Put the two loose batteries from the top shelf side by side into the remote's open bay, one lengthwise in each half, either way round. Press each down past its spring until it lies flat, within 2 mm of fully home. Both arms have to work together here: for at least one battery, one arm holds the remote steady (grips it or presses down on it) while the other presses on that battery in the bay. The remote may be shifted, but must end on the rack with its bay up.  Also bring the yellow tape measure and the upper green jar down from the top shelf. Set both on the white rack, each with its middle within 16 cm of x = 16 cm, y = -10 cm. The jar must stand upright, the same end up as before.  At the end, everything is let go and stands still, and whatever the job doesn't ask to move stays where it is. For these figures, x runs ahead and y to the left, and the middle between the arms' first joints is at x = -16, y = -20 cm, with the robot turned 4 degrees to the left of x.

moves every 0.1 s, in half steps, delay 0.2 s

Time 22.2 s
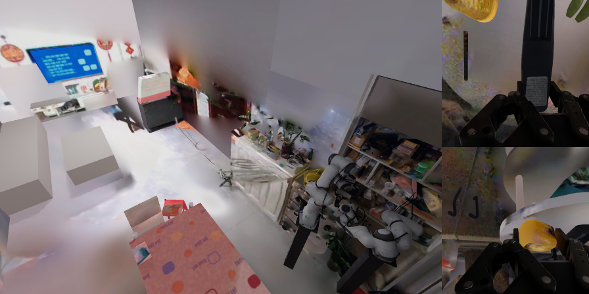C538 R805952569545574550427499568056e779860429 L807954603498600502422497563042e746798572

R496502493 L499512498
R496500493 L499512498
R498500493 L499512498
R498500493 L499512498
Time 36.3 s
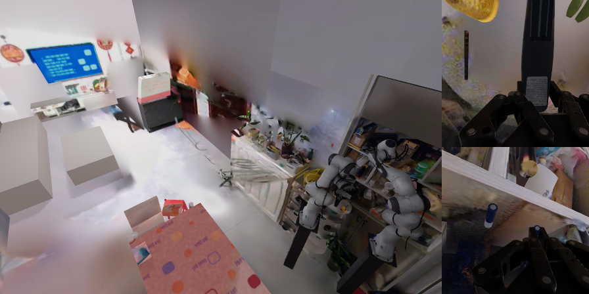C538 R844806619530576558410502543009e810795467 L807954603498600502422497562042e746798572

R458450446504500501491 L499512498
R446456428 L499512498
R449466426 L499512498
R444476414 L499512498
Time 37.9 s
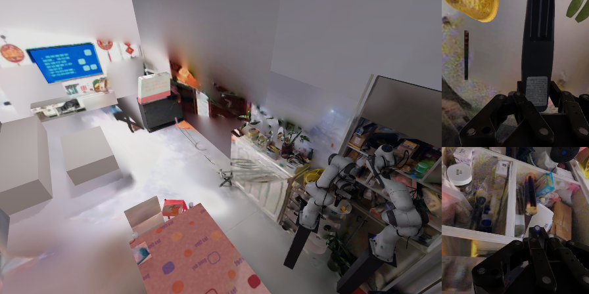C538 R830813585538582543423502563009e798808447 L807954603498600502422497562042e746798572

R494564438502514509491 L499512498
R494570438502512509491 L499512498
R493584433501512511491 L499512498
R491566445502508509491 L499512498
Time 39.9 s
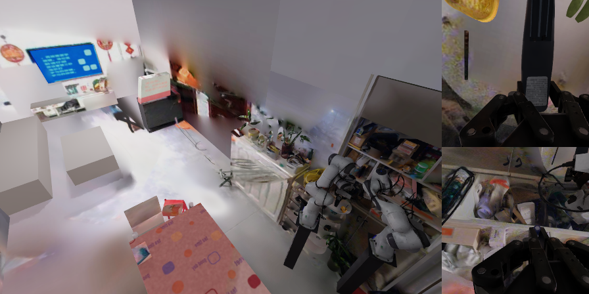C538 R832864556538588528433506574009e797833420 L807954603498600502422497562042e746798572

R482594482515494505491 L499512498
R481590488515494505491 L499512498
R476588495515494505491e539546453 L499512498
R472584502515494505491e537534461 L499512498
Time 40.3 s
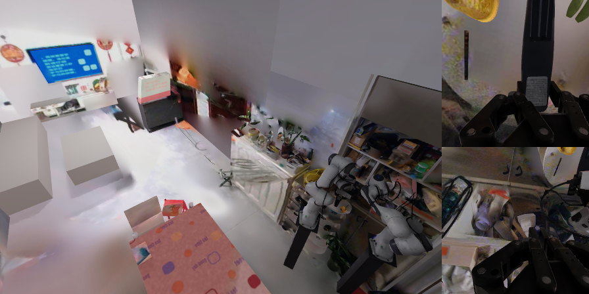C538 R829878553538588529432505573009e800837415 L807954603498600502422497562042e746798572

R467584507513494504491 L499512498
R475562507511494505491 L499512498
R474564509510494507491 L499512498
R469570512510494509491 L499512498
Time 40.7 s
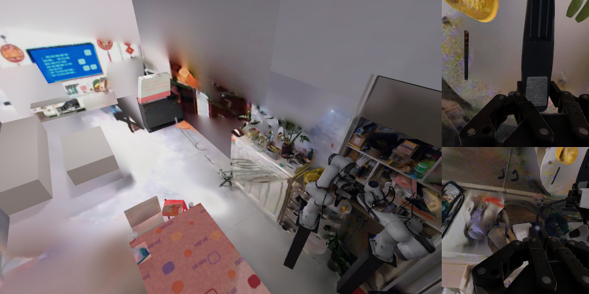C538 R824889554540586532431505572009e803840412 L807954603498600502422497562042e746798572

R464584514507494511491 L499512498
R474568509505496510491e507494498 L499512498
R472572508505496510491e501492502 L499512498
R472574510506494508491 L499512498
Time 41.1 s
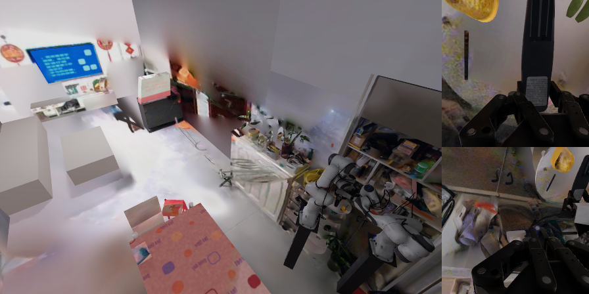C538 R820898555539585535429504570009e803840412 L807954603498600502422497562042e746798572

R469580514508494507491 L499512498
R482562511507498506491 L499512498
R481562515506498508491 L499512498
R476562524505498510491 L499512498
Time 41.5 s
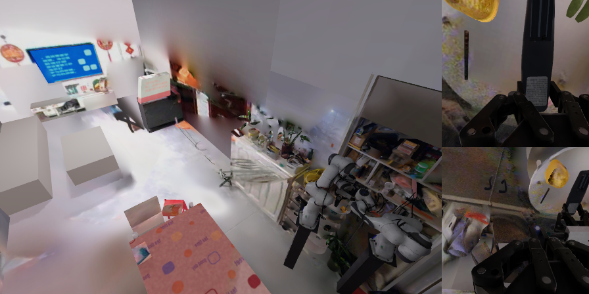C538 R813911555539585537426504568009e802838414 L807954603498600502422497562042e746798572

R468570530505498510491e454488541 L499512498
R461572540504500507491e435492556 L499512498
R457566552504500507491 L499512498
R457556560506500508491 L499512498
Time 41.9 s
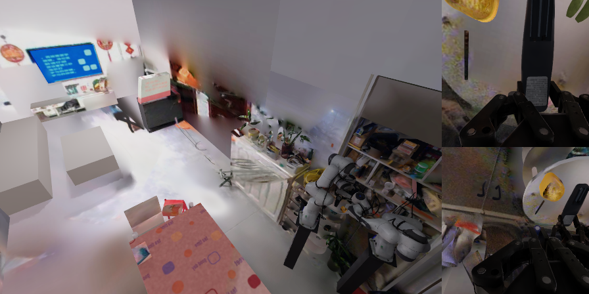C538 R808922558537585538425504566009e796836420 L807954603498600502422497562042e746798572

R456550570506500508491 L499512498
R457544575504500507491 L499512498
R458540579504498507491 L499512498
R463540581504498507491 L499512498
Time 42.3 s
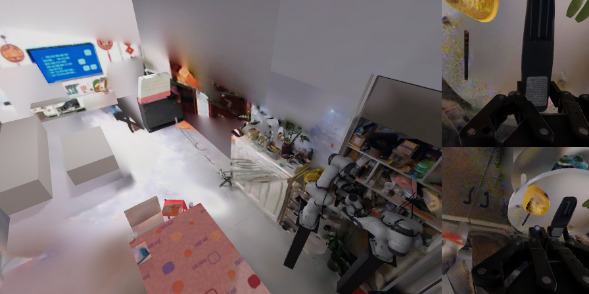C538 R799931566537584539424503565009e785837430 L807954603498600502422497562042e746798572

R473538576504498507491 L499512498
R484534566505498506491 L499512498
R497522553505498506491 L499512498
R505516545505496504491 L499512498
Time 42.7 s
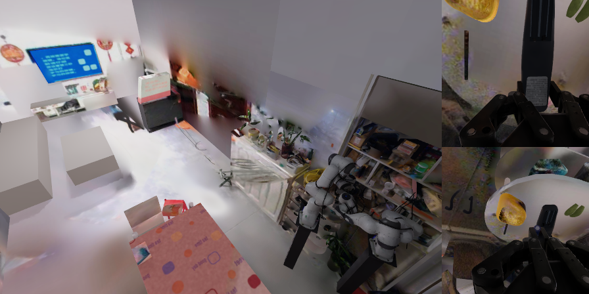C538 R793939575535585538424502565009e777839441 L807954603498600502422497562042e746798572

R511512539506496502491 L499512498
R517510534506496502491 L499512498
R520506531506498500491 L499512498
R524502532506498500491e484530512 L499512498
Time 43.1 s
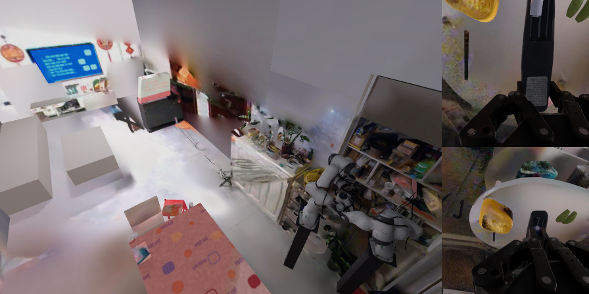C538 R791943578534586538424502565009e774840447 L807954603498600502422497562042e746798572

R524500532506498500491 L499512498
R525500535508498500491 L499512498
R527500535509498498491 L499512498
R530496534509498497491 L499512498
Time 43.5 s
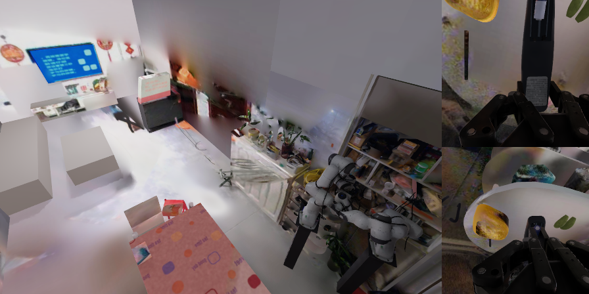C538 R790947579533587537424501565009e772840450 L807954603498600502422497562042e746798572

R531492530509498497491 L499512498
R531486528509496497491 L499512498
R531484528509496497491 L499512498
R532484526509496497491 L499512498
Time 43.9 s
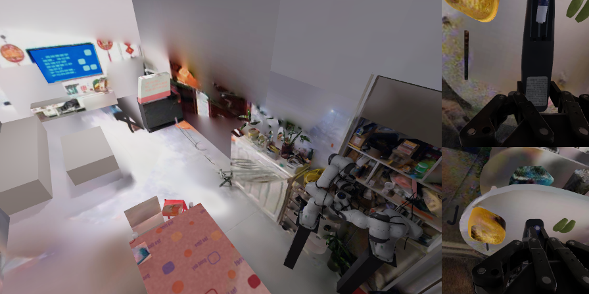C538 R789948580533587536424501565009e771841451 L807954603498600502422497562042e746798572

R532484526509498497491 L499512498
R533484522510498495491 L499512498
R528486517507500496491 L499512498
R519488508505500497491 L499512498
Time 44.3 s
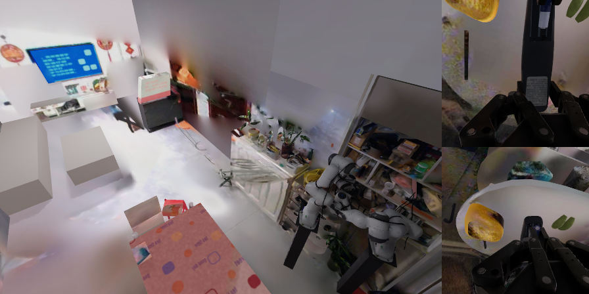C538 R792947582533586539423500564009e771843452 L807954603498600502422497562042e746798572

R508492500 L499512498
R499494496 L499512498
R495498490 L499512498
R495498490 L499512498
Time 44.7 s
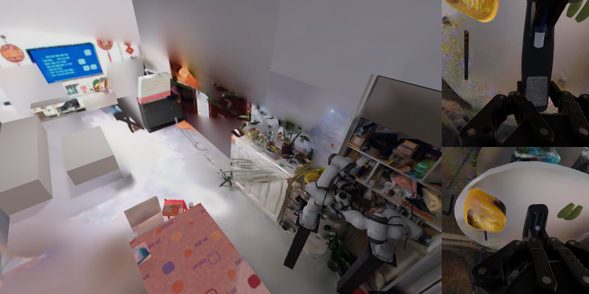C538 R794946584534585541423500564009e770845451 L807954603498600502422497562042e746798572

R497500491 L499512498
R498502493 L499512498
R500504494 L499512498
R499504496 L499512498
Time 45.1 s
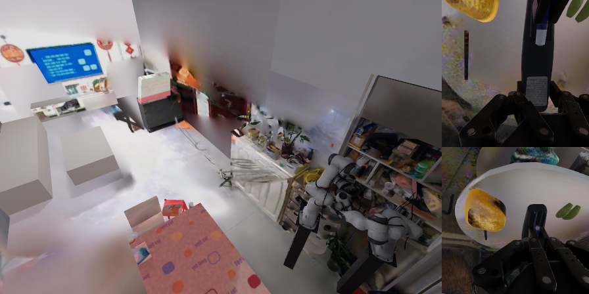C538 R794945583534584542423500564009e771845450 L807954603498600502422497562042e746798572

R499504496 L499512498
R497504497 L499512498
R497504497 L499512498
R497504497 L499512498
R497502497 L499512498
R496502499 L499512498
L499512498
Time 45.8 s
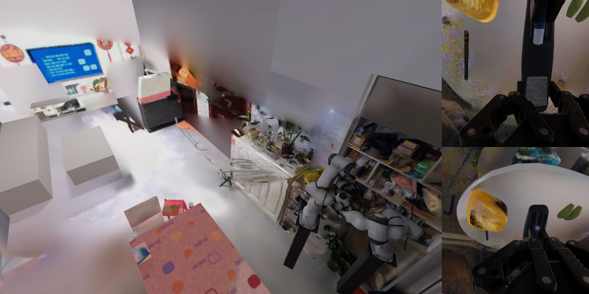C538 R794946583534585541423500564009e771845450 L807954603498600502422497562042e746798572

L499512498
L499512498
L499512498
L499512498
